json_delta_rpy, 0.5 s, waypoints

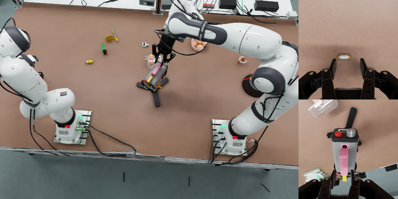R 286 -19 329, -42 24 -88, -49 -87 -1, 36. L 274 818 34, 2 -2 -100, 6 -100 2, 52. Camera -302 10 1276, 36 1 -93, 6 -100 1

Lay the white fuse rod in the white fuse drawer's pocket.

{"right": {"position": {"x": -0.1, "y": -0.1, "z": -0.1}}, "left": {"position": {"x": 3.0, "y": 7.1, "z": -17.5}, "rotation": {"roll": 0.9, "pitch": 0.9, "yaw": -0.1}}}
